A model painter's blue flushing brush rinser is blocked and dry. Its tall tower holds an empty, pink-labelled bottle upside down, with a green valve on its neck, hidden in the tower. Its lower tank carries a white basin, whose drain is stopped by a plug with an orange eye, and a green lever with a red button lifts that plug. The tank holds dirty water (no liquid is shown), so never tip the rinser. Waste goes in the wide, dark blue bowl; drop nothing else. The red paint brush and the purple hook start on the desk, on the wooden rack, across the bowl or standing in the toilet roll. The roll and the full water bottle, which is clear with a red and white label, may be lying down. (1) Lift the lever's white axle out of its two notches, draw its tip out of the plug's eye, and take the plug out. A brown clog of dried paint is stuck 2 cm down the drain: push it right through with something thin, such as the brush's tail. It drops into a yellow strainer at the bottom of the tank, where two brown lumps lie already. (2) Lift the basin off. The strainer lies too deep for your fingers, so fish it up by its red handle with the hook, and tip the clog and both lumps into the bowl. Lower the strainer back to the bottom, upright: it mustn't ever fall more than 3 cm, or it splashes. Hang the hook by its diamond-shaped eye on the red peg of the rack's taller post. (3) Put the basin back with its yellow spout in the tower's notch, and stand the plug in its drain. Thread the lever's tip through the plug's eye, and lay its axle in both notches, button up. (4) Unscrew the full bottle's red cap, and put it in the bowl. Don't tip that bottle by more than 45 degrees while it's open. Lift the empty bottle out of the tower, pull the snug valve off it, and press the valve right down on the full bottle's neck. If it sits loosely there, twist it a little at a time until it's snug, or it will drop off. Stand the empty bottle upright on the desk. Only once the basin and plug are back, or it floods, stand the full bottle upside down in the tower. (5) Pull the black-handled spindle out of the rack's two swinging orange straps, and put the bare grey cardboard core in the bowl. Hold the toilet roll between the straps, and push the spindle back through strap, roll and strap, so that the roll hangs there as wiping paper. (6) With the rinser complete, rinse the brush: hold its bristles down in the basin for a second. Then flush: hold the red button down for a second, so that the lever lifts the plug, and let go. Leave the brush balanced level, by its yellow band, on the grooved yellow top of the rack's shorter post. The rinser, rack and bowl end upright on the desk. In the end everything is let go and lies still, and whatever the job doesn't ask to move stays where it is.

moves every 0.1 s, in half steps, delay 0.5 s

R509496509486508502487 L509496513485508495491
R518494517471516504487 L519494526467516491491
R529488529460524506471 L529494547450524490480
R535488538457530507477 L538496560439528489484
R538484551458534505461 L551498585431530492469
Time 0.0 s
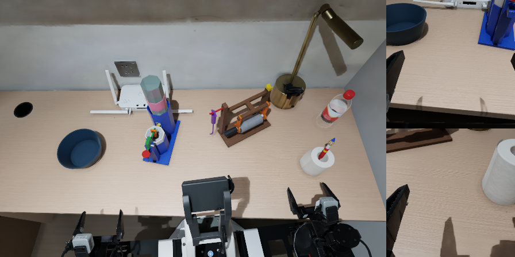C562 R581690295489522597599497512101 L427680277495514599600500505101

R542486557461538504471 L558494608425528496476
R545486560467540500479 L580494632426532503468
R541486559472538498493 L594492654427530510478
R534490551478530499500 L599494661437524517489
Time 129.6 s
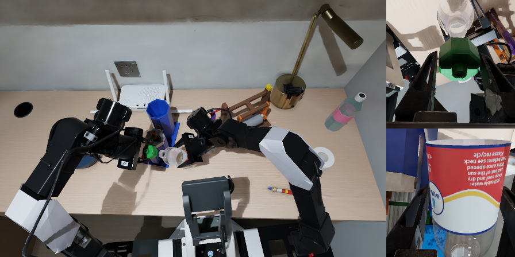C562 R477691320425564483529509405061 L464655313540589521518469593037

L508516506
L519534511502502501490
L522540510503502503490
L519536507
L517526506505512504490
L515524505510524507490
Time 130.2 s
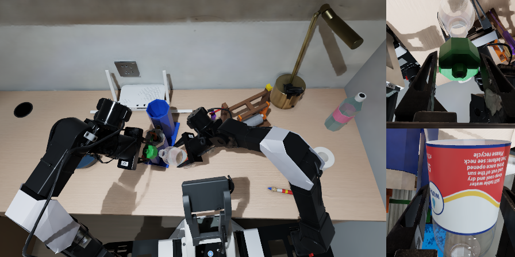C562 R477690320425564484529509405061 L464656313540589521518469593037

L513518506518542508490
L508516502521554512490
L505510503525558514490
L505508503526560514490
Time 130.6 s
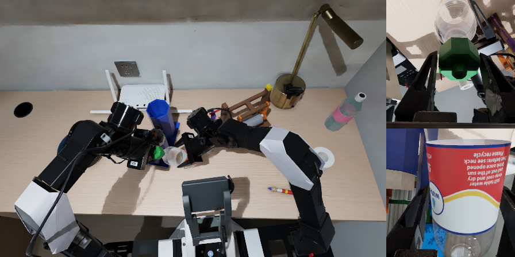C562 R477690320425564483529509405061 L468663315538590521522469593037

L505508503526560514490
L505508503526562514490
L505508503526562514490
L505508503525560514490
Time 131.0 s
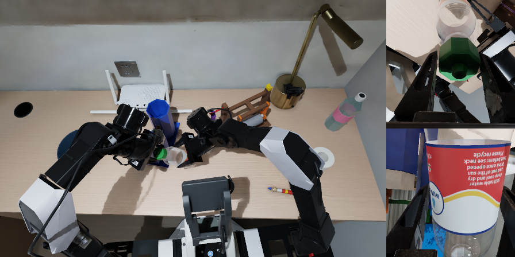C562 R477690320425564483529509405061 L470666316538590522553460575037

L506510501525558514490
L506512501523558513490
L505516498518552513490
L503520497514546513490
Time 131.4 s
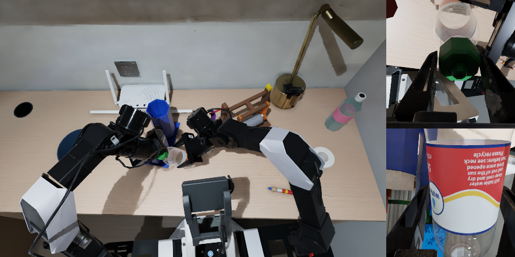C562 R477690320425564483529509405061 L471668317538590522584456533037

L502516496505524509490
R499496502 L501512498498506504490
R497494501 L501510498
R497494501 L501508498
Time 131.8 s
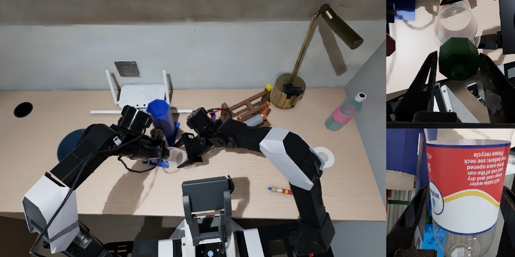C562 R477690320425564483529509405061 L472669317538590523592464485037

R497494501 L501508498
R497494501 L501508498
R497494501 L501508498
R497494501 L501508498
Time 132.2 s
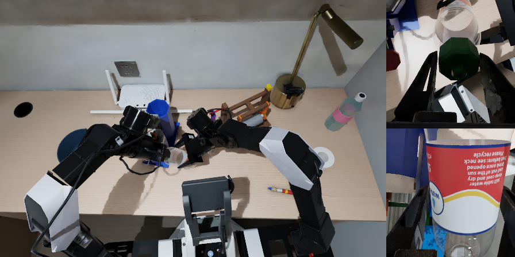C562 R478691320425564483529508405061 L472670317538590522590469469037

R497494501 L501506498
R497494501 L501506498
R497494501 L500500500500500500490
R497494501 L500494500
R498494499 L498492499501498498490
L497492501503498497490
L498494499503500499516
L498494499501500498516
R503504499 L500496500501498498512
R509520500496500494490 L499494502
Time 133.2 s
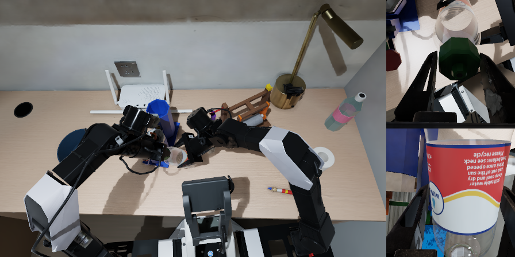C562 R477691320425564483529509405061 L472669317538590522590470469037

R507526499497500492490 L499492502
R506522501496500494490 L499492502
R504512502 L499492502
R502504501 L500494500
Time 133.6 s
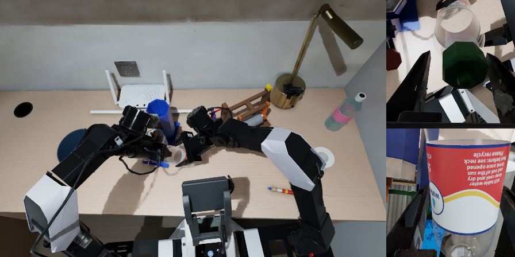C562 R476687320423561484529511405061 L472670317538590523590470469051

L500496500
L491478496
L483462490
R500502504520496496490 L483458490
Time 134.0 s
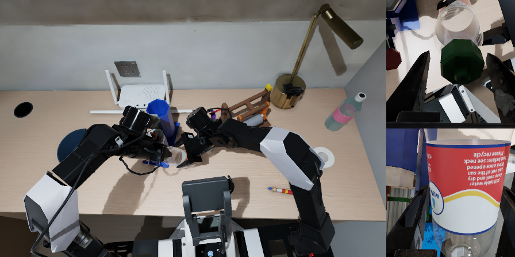C562 R477690320424563483529509405061 L472670317538590522590470469051

R502506510538494494490 L484464492500500500500
R503500517553492491490 L489476495
R504490520561488491490 L492484498
R503478526568488492490 L496496498
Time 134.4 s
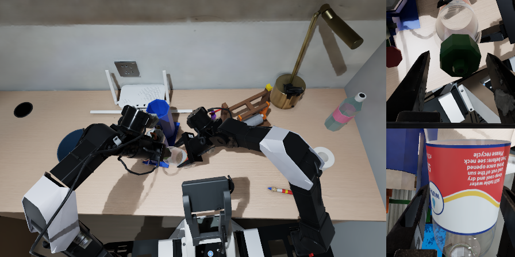C562 R477690320425564483529508405061 L471667316538590523590469470051

R503472528569488490490
R503464528569486490490
R502458529570484491490
R500450533570484491490
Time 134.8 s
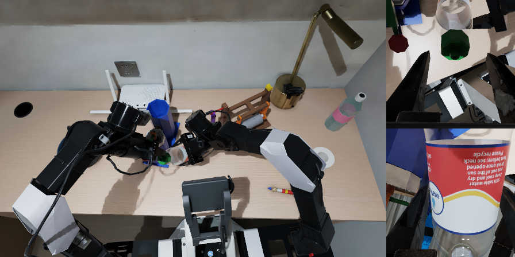C562 R478692324430571498536533413061 L468660315538589524590469470051

R500446533569484490490
R497438536568484492490
R493432539570486493490
R486422549572488496490
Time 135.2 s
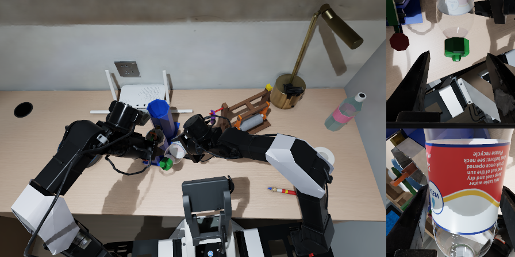C562 R479688330435572525550565443061 L468660315538589524590469470051

R479416554572488498490
R471404563566492509490
R463400571565496517490
R459398569566496520490
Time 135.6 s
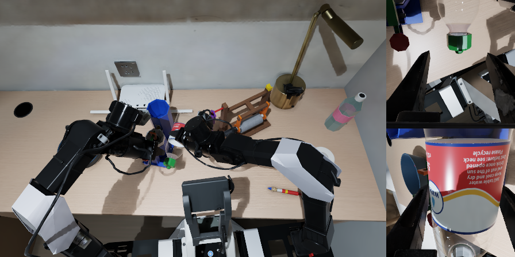C562 R479680336435560548562577487061 L468660315538589523590469470051

R462400568565496517490
R467410557569498508490
R473416549572502501490
R480432537565508493490
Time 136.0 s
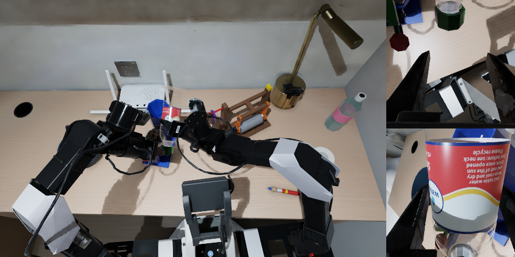C562 R473664346429533562562572532061 L468660315538589523590469470051

R485442528560512490490
R488450516551514490490
R493454510546516491490
R496466505536514495490
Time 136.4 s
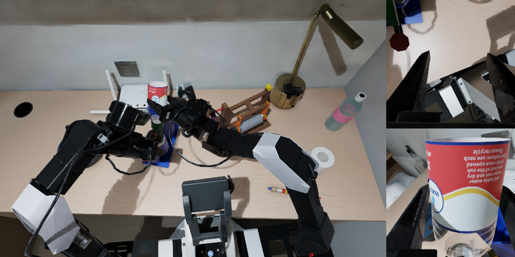C562 R465649358425500566557550565061 L468660315538589523590469470051

R497476501527510499490
R502502501515508500490
R505524503505504504490
R506534501
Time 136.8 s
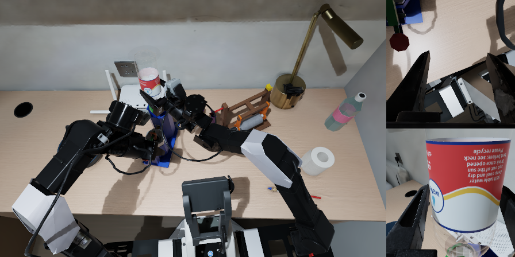C562 R461641363427483566565513575061 L468660315538589523590469470051

R505534503
R505532503
R508530502
R508534502
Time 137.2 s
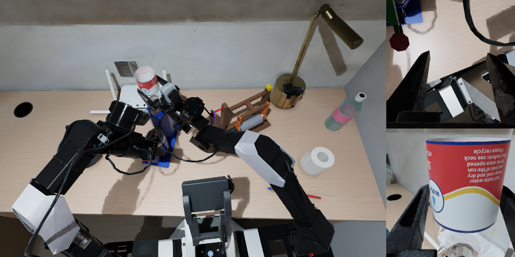C562 R460641364429475566569499573061 L468660315538589523590469470051

R506540501
R506540501
R506538501
R506528501
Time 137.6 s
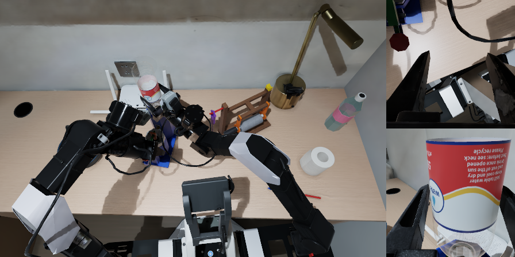C562 R460651364429476567569499573061 L468660315538589523590469470051

R506520501
R506514501
R507516503
R505514503
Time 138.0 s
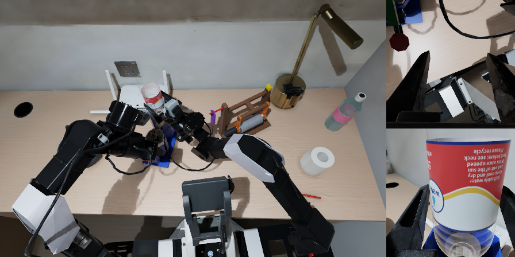C562 R460661364429476567569499572061 L468660315538589523590469470051

R506510501
R505508503
R504508502
R504508502
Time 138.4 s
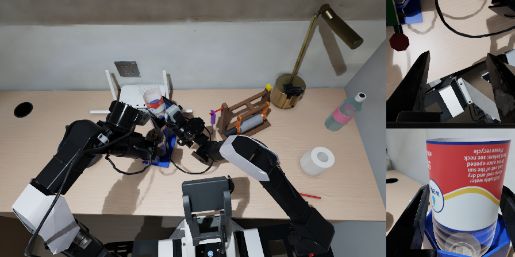C562 R460667363429476567569499573061 L468660315538589523590469470051

R502508501
R502508501
R503508503
R503508503
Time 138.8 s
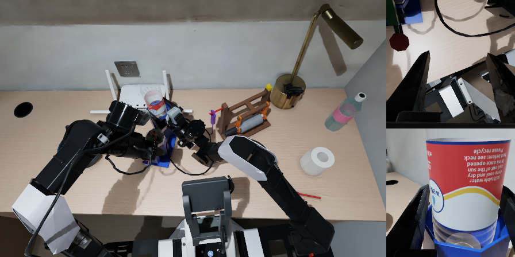C562 R461668363430473566569499572061 L468660315538589523590469470051

R502506501
R500506500
R500506500
R499506502
R499506502
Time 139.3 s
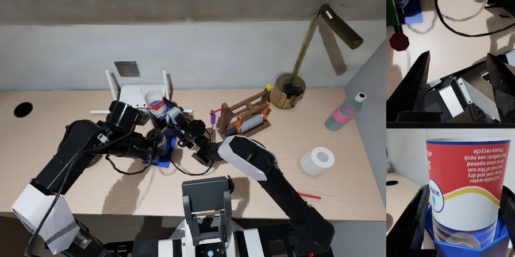C562 R461668363430473566569499573061 L468660315538589523590469470051

R499506502
R500506500
R500506500
R500504500
hold
R498504499
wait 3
R500502500499500497522
R500502500499500497522
R500500500500500500517
hold
hold
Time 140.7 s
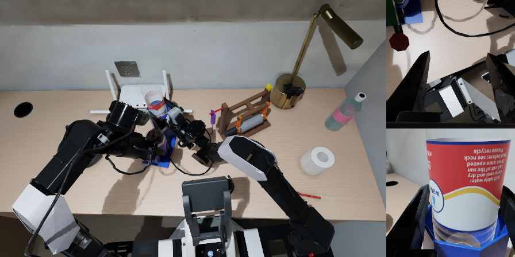C562 R461668363430473567569500572061 L468660315538589523590469470051

hold
hold
hold
hold
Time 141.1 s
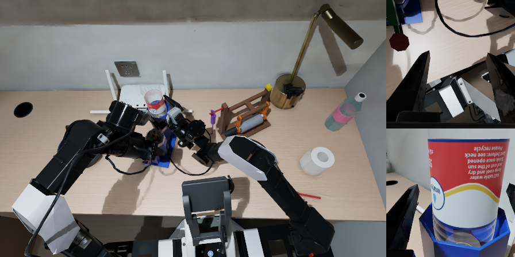C562 R461668363430473567569500572083 L468660315538589523590469470051

R515482483
R530464468
R544446457
R548442449
R552470460508504482500
R554496474516508461500
R571514480523510445495
R587522479529510434495
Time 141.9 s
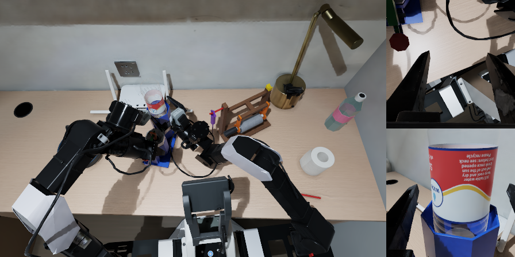C562 R465665360431474567570500572083 L468660315538589523590469470051

R614530478527510429493 L526516514513520500500
R631538475526508426495 L554532527530540501500
R639544476524506430493 L577550534544552501493
R641548477520506434495 L590558535550556501493
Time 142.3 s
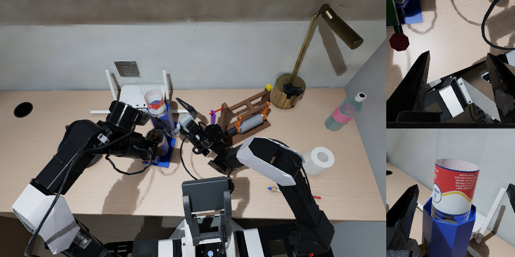C562 R475660352429480567570480568082 L468660315538589523590469470051

R640552479514508441493 L594562535554554503491
R640552479511510443495 L597562538558550503494
R637558484507512446500 L595566533559544505493
R631558488504514449500 L593568532559540505495
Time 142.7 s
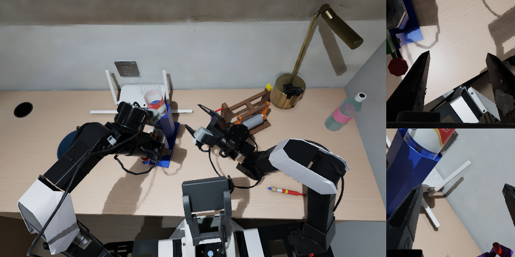C562 R497666348428502570551434554073 L474665319542586528583476450050

R615562498499512451500 L590568529558534507500
R599560504495508454500 L586568529557526506500
R575554519494504462500 L579566524552520507500
R555546528491502467500 L571566522548516507500
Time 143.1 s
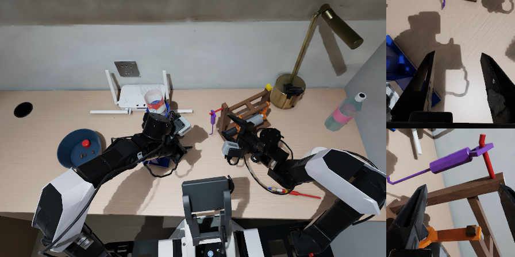C562 R524676345438523575519412543066 L492675329554571545558507419039

R533532529493500477500 L560560517541512506500
R519520522496498485500 L552556515535506505500
R507510510499498493500 L540544510526504506500
R503506503 L531536504518502504500
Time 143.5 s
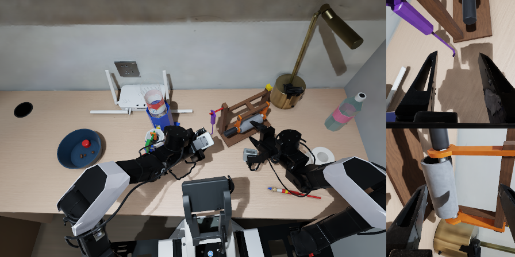C562 R545688345453541578490410542066 L508684337563549560539547421036

L517522501508500502500
L510510498
L503502497
L503498499
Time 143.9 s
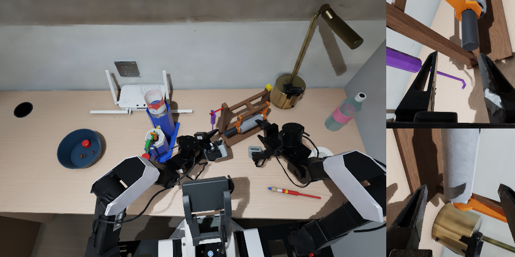C562 R551694350460550577477413544066 L519691341566531568532570437036

L503496499
L503496499
hold
hold
